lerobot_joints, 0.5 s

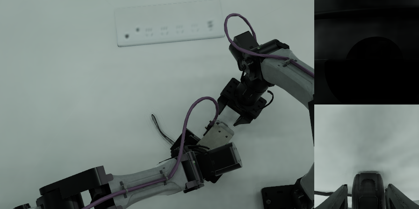R joints 19 108 62 -58 -25 59, 220 -177 38, -36 33 -87, -68 -73 0, 43. L joints -77 122 77 -26 -15 -31, 145 -104 17, 33 -26 -91, -68 -73 -4, 84. Camera 48 24 1053, 21 -2 -98, -10 -100 0
{"right_j1.pos": 19.3, "right_j2.pos": 108.0, "right_j3.pos": 61.8, "right_j4.pos": -58.3, "right_j5.pos": -25.4, "right_j6.pos": 58.8, "right_grip.pos": 48, "left_j1.pos": -77.2, "left_j2.pos": 121.5, "left_j3.pos": 77.4, "left_j4.pos": -26.2, "left_j5.pos": -15.5, "left_j6.pos": -30.9, "left_grip.pos": 93}

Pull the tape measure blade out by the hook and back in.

{"right_j1.pos": 20.6, "right_j2.pos": 98.2, "right_j3.pos": 66.4, "right_j4.pos": -65.1, "right_j5.pos": -12.7, "right_j6.pos": 63.4, "right_grip.pos": 90, "left_j1.pos": -77.5, "left_j2.pos": 117.5, "left_j3.pos": 77.7, "left_j4.pos": -26.6, "left_j5.pos": -16.5, "left_j6.pos": -31.9, "left_grip.pos": 95}
